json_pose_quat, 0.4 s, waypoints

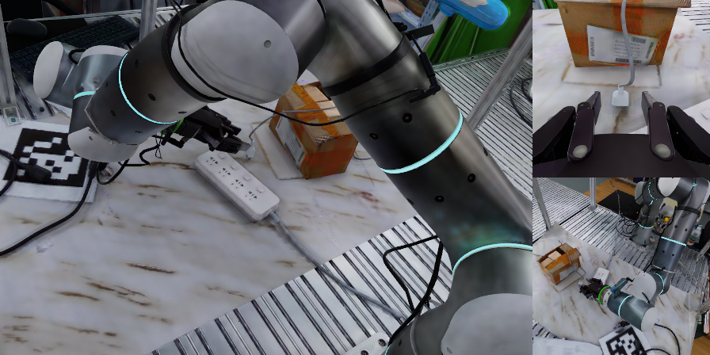R 611 -89 70, -16 -86 -48, -98 18 2, 47. Camera -21 472 794, 49 -53 -70, -55 -81 23
{"arm": {"position": [0.611, -0.089, 0.070], "rotation": [0.397, 0.555, -0.656, 0.322], "gripper": 0.047}}

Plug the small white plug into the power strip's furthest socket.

{"arm": {"position": [0.605, -0.122, 0.035], "rotation": [0.399, 0.541, -0.663, 0.329]}}
